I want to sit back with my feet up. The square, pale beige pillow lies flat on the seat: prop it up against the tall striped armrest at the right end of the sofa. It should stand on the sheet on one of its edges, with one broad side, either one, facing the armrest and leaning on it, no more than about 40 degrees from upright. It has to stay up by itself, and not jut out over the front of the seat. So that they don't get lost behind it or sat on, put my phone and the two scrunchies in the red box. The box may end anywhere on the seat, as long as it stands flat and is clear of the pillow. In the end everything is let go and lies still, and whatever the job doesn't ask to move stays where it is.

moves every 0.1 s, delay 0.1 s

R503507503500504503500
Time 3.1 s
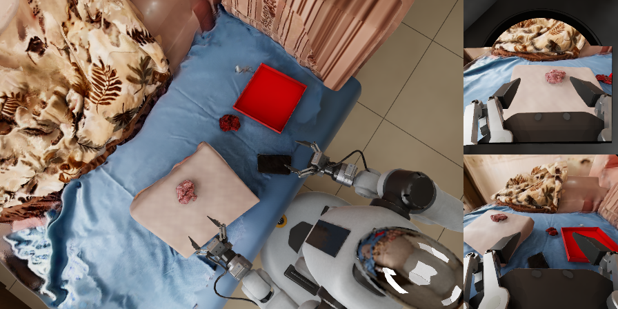C580 R552824310413526541543502590099e691769239 L468828244429527565568498574098e585806132

R507514506500509505500
R511526507499514507500e493513499
R512530508499516509500e492519504
R512536508496515508500
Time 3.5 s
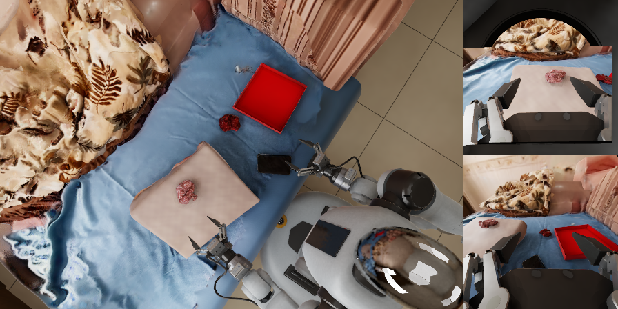C580 R555829314418518555556506582099e688773236 L468828244429527565568498574098e585806132

R513536514494515506500
R508523511496510503500e497515513
R503514513491503497500e515503537
R499509516485498493500
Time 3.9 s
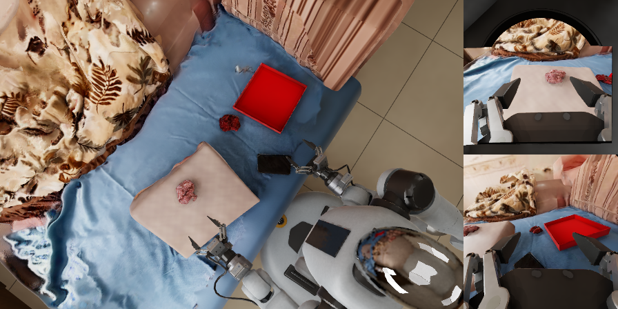C580 R560841319428519567569516570099e685779238 L468828244429527565568498574098e585806132

R498498520485496492500
R497493520486495491500e516490541
R497491520486494490500e513493543
R495490519486493490500
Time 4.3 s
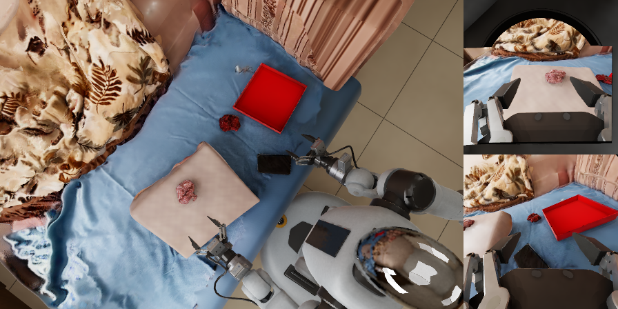C580 R560844325429544555569524569099e692777254 L468828244429527565568498574098e585806132

R495491518488492490500
R495493518490491490500
R495499512492489489500
R495503507494487489500
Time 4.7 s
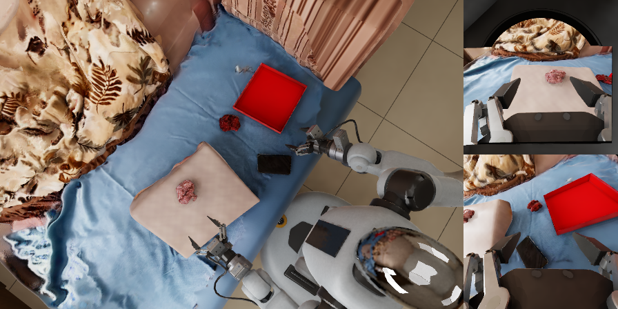C580 R559844330432564536564527572099e693777271 L468828244429527565568498574098e585806132

R495508498497485489500e498485566
R496513492500484489500e497476572
R496518482504483490500
R496521476505482491500
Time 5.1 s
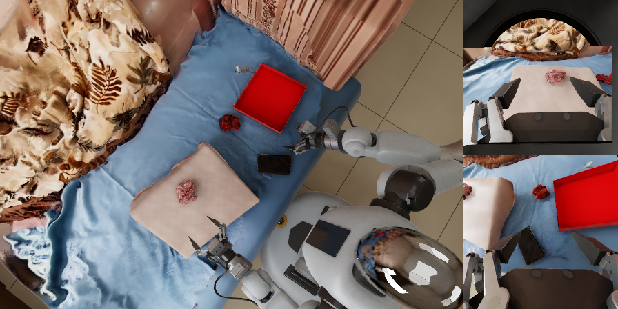C580 R557848328437575520551521584099e691773294 L468828244429527565568498574098e585806132

R496522472506482492500e486478553
R496521473508482493500e481477556
R498520472507483494500
R498517476505486495500
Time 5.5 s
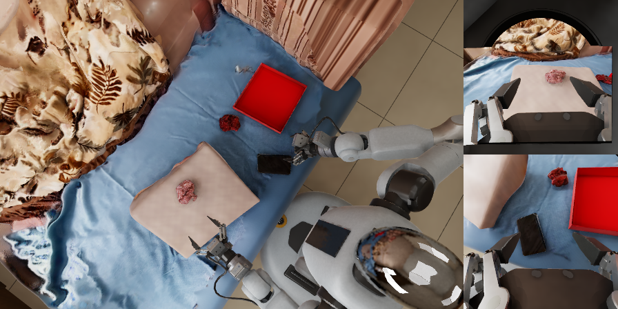C580 R555856318441580513530507595099e685766313 L468828244429527565568498574098e585806132

R498514481504489496500e481495528
R499508489503494497500e484491527
R500507492502495498500
R498507490502494498500
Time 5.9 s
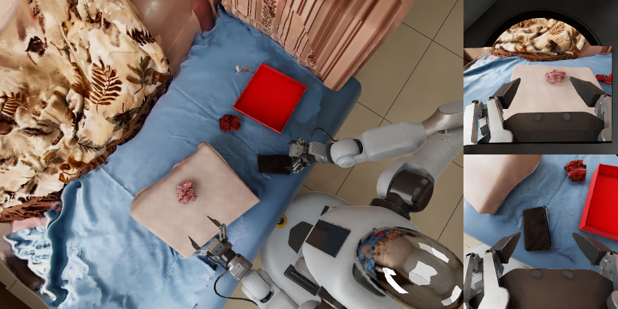C580 R555860311444582509518501598099e679765322 L468828244429527565568498574098e585806132

R499507491502494498500
R499505493502496498500e489498513
R499505494502496498500e488496515
R499505494502496499500
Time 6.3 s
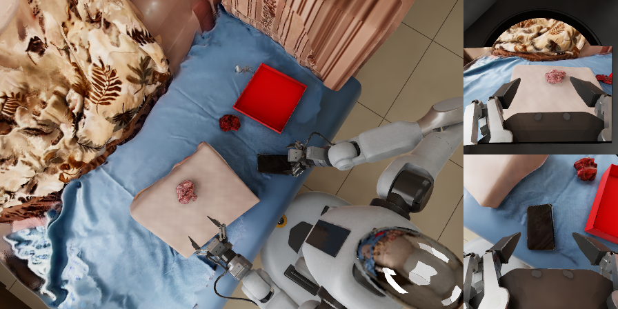C580 R554862308446583508511497599099e676766325 L468828244429527565568498574098e585806132

R500505494502496499500
R500505494501496498500e493500507
R499503497e493498508
hold
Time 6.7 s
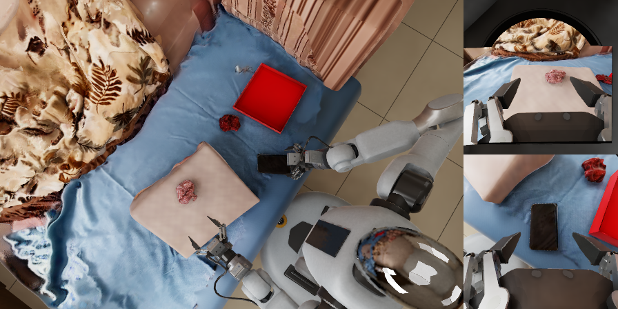C580 R554864306446584506505496600099e674766328 L468828244429527565568498574098e585806132

hold
hold
hold
R496510501
R492521501
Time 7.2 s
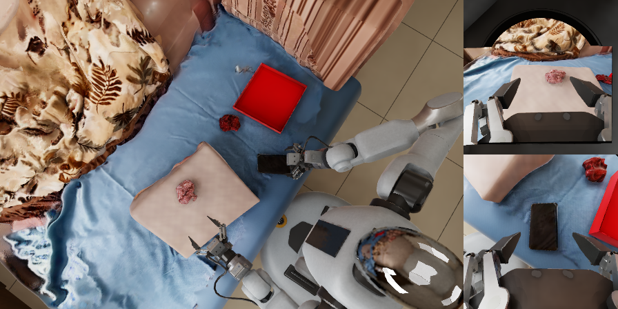C580 R554865306447584507505495600099e673767328 L468828244429527565568498574098e585806132

R490531500
R489535500499501499500e487527496
R494523500e488513503
R495517501
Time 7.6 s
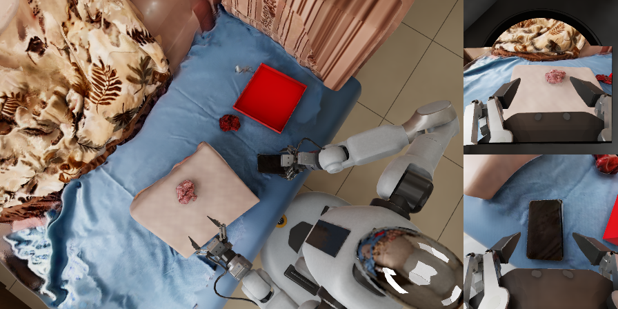C580 R550875306447585506505496600099e670776325 L468828244429527565568498574098e585806132

R493518501
R492520500
R492518501e489510502
R495510500499500500460e491504505
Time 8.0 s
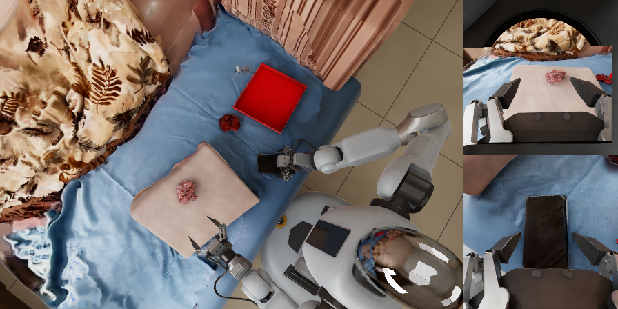C580 R547882306447585506505496600099e667781325 L468828244429527565568498574098e585806132

R499504501500500500460
R502503501500500499460
R504504502501500499460
R504504502501500499460
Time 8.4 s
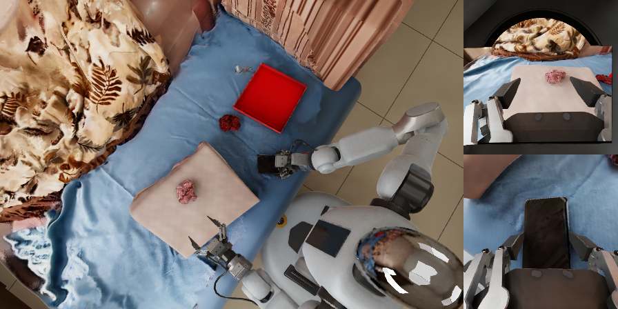C580 R545883306446584506505497600082e665782326 L468828244429527565568498574098e585806132

R504504502500500499460
R504490502
R504476503
R499456507
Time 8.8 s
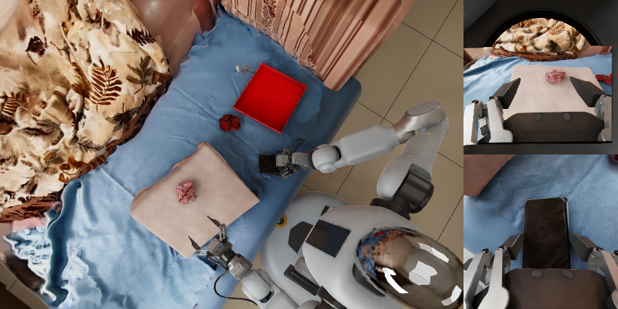C580 R547882307448585506506497600082e665779327 L468828244429527565568498574098e585806132

R493443511
R493447514e498460524
R493454512e496462522
R495474505
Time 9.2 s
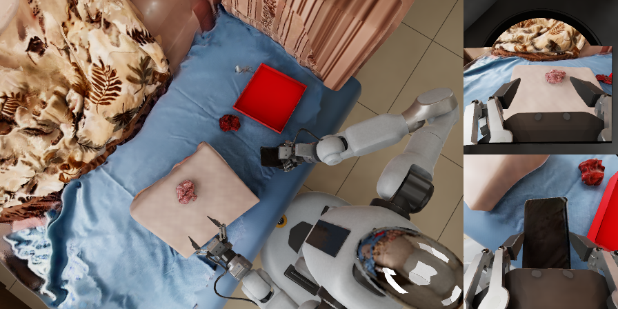C580 R547864312448585506506497600082e666767334 L468828244429527565568498574098e585806132

R495488500
R497496497
R497496497
R497496497
R497497498
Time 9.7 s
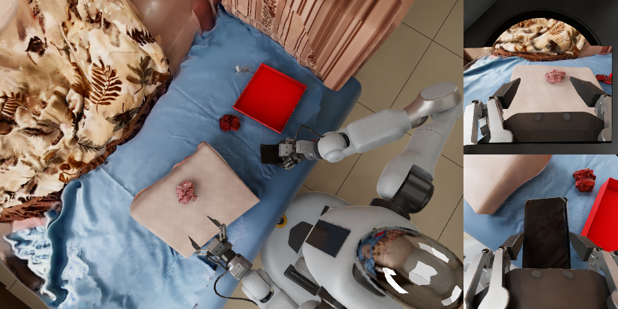C580 R547860313448585506506497600082e666763336 L468828244429527565568498574098e585806132

R498498499
R498498499
R498498499
hold
hold
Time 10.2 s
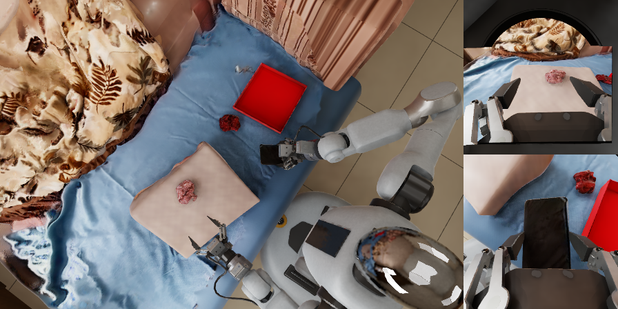C580 R546859313447585506505497600082e666762336 L468828244429527565568498574098e585806132

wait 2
R501500515501503499490 L498502505497503499500
R502500530501505499490 L496505510494506498500
R503501541501507499490 L494502511494506498500
R503501542501507500490 L494502509495505498500
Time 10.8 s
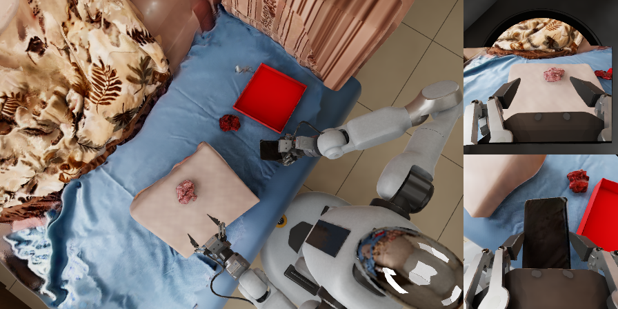C580 R546859319448585508510497599082e666761337 L467829246434533567571500570098e580807132

R503501541501507500490e497484507 L495503509495505499500e473504495
R503501528501505499490 L497502506497503500500e480501495
R503501527501505499490 L497503506496504499500
R504502531500506499490 L497505508495505498500
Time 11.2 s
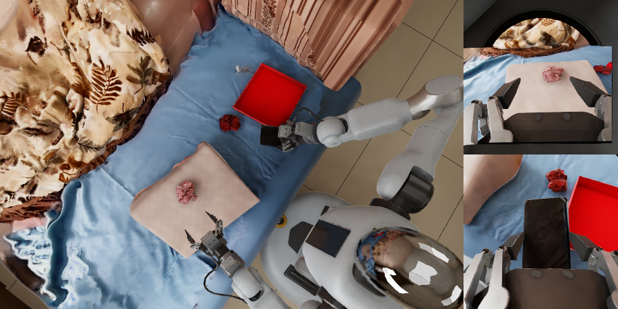C580 R547859332449585513518496598082e665756339 L465830249438538569575503566098e571809131

R504501542501507499490 L495502508495505499500
R502500531501505499490 L498503506497503499500
R502500530501505499490 L497503506497503499500
R503501533500506499490e497494504 L497505508495505498500e471499495
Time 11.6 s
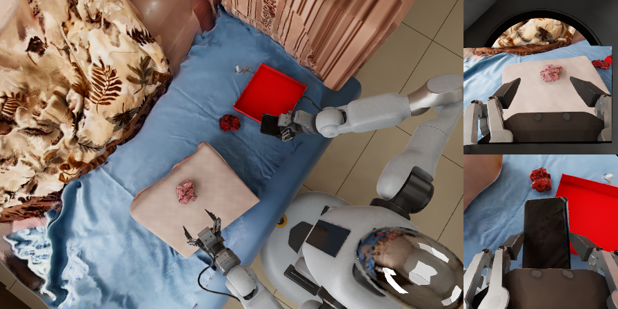C580 R548859344451585517525496597082e665754339 L464831252443543570579505561098e563811131

R503501542501508500490e496494504 L495503509495505498500e464497494
R503500530502505500490 L496502505496503499500
R504501528501505499490 L497503505496503499500
R504501533500506499490 L497505507495505499500
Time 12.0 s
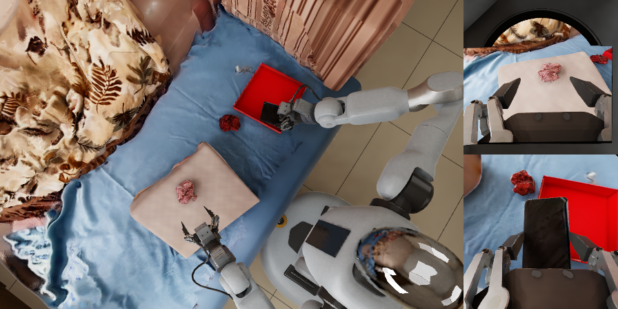C580 R548859355452585521533495594082e664753340 L463833255448549570582507556098e553810130

R504501542501508499490 L495504509495505499500e466494497
R503500529501506500490 L497503505497503499500e472492494
R503501528500505500490 L496503505496504499500
R503501534500506499490 L497505507495505498500
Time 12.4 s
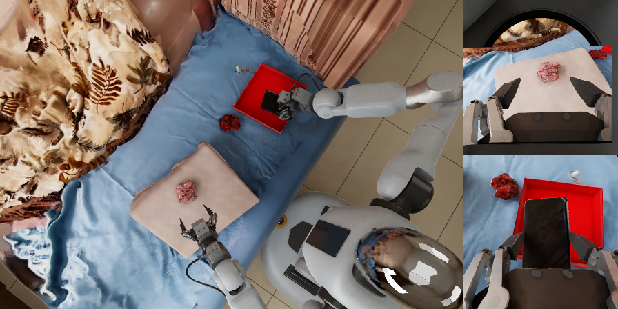C580 R549859367455586525540494592082e663754341 L462834258453553570586508551098e542808129

R504500543501508499490 L494503508495505498500
R502499529501506500490e495500503 L496504505496503499500
R502505527500505500490e493503504 L495504505495503500500
R503512531500505499490 L497506509494505498500e450469496
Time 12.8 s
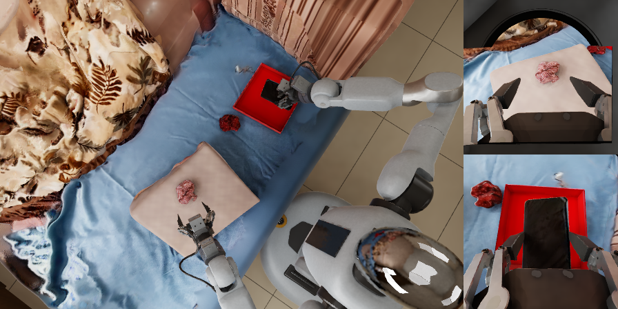C580 R549859379457586529547494588082e662757341 L461835261459559570589509545098e528802127

R505513532501506499490 L493503507494505499500e454470498
R503522520500504499490 L492504508494506499500
R501532510 L494507511493507498500
R502527504e491510501 L492504506495504499500e465472506
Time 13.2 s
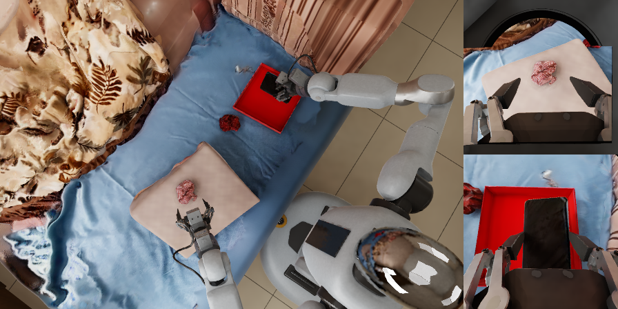C580 R549866388459586531551493586082e658762341 L460837265467565568593509536098e510791128

R503522504e493504503 L491504506494505499500e466471509
R502520505 L494507510492507498500
R503516503501500500514 L491502507495504500500
R503507500500500500512 L494501500
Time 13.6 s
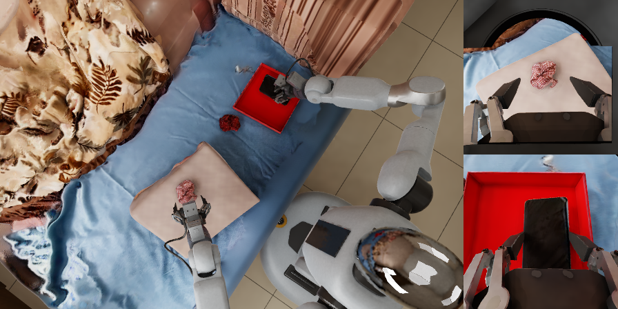C580 R549875389459586531551493586082e655766341 L458838269474572565595509528098e496781132

R503501502500501500510 L499502498
R504502501
R504502501
R504502501
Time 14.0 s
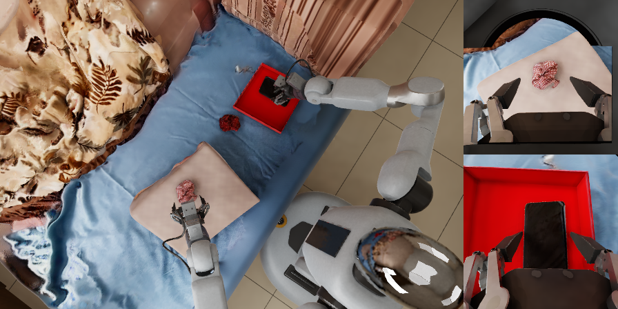C580 R549875389459586531552493585092e655767341 L457839269474572564596510528098e495779133

R503501501
R503488500
R503474499
R499463497500498500506 Le492486499
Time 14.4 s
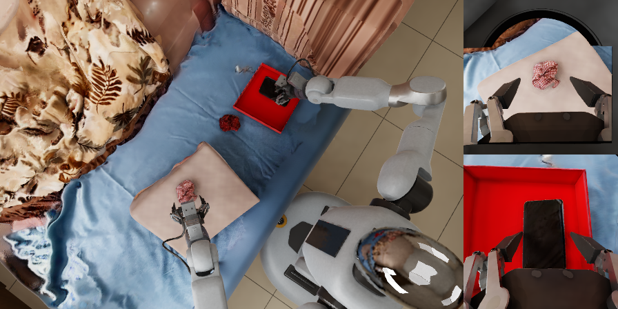C580 R551873389460586531552494585092e656764342 L457839269474572564596510528098e495779133

R495462493500497500506 Le490482500
R493463491500497500505 L498500498
R482474486500493500500
R472486480500488500500
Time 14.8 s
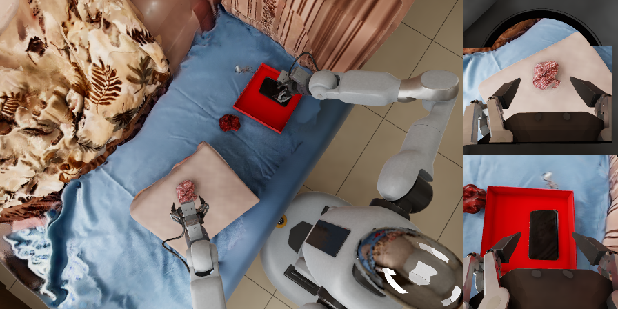C580 R549859387459586530549493587098e659757343 L457839268474572564596510528098e492775133

R472493479499489500500e488504505 Le490483501
R473498479498490500500e485505506 Le489480501
R472502479498488499500 L498499499
R474505481499490499500
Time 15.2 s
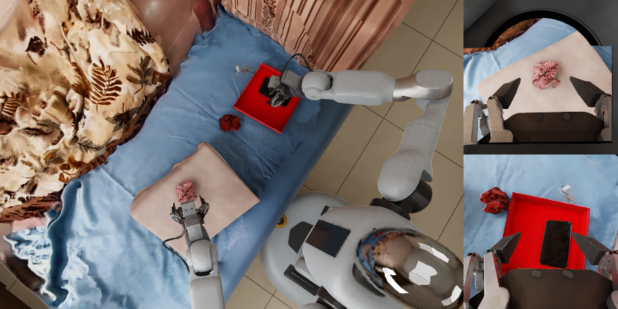C580 R539857379456587522534494594098e654758345 L457839268474572564596510527098e490771133

R474504483499490499500
R472504480499488499500 Le492485502
R475503483499490499500 Le491484502
R475505482499490499500 L498499499
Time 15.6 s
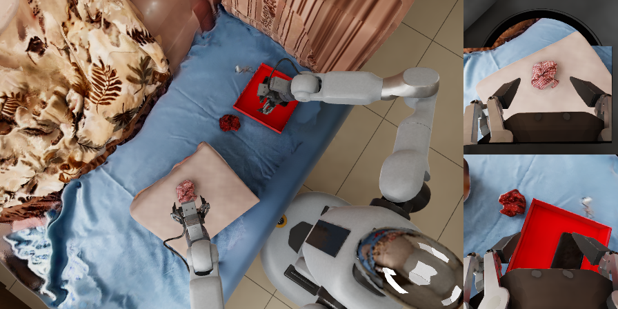C580 R528858371454588513519495598098e646761347 L457839269474572564596510528098e489770133

R472505481499488499500
R474504482499490499500
R475504484499490499500 Le494487502
R475504483500489499500 Le493486502
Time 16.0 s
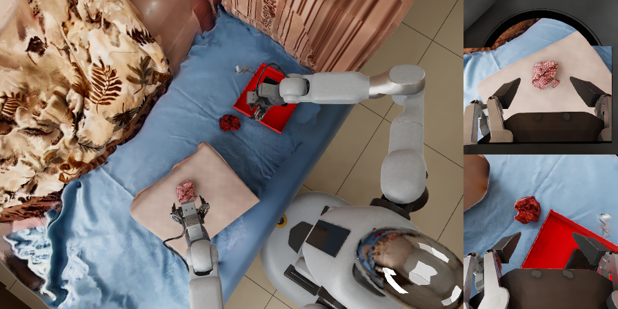C580 R518860364454588505504497600098e637762350 L457839269474572564596510528098e488768133

R475504484499490499500
R486502491499495500500
R489501495500496500500e485491505
R488502493500495499500e483489506
